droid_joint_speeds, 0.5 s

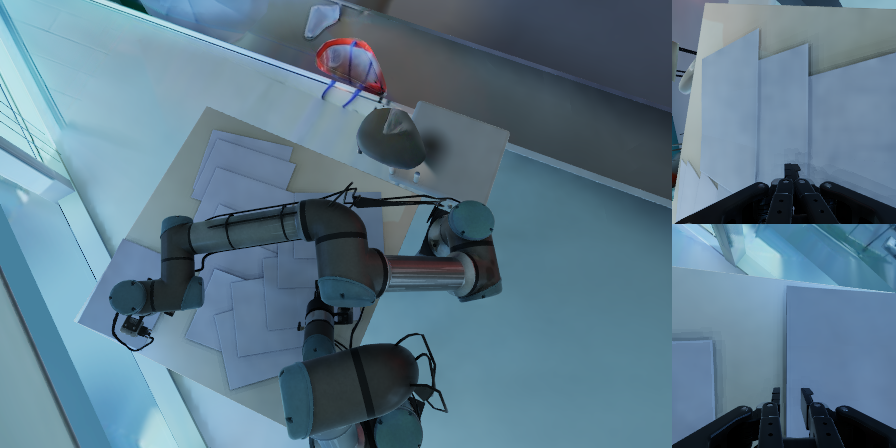R joints 118 -32 44 -110 -94 118, 723 237 80, 18 1 -98, 98 0 18, 24. L joints 37 -68 157 -218 -99 -79, 319 9 40, 26 -59 -76, -30 70 -65, 0. Camera 203 170 1373, 11 -25 -96, -93 -38 0

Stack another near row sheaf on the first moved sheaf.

[-0.02, -0.02, 0.02, 0.01, -0.01, -0.07, 0.73, 0.00, 0.00, 0.00, 0.00, 0.00, 0.00, 1.00]
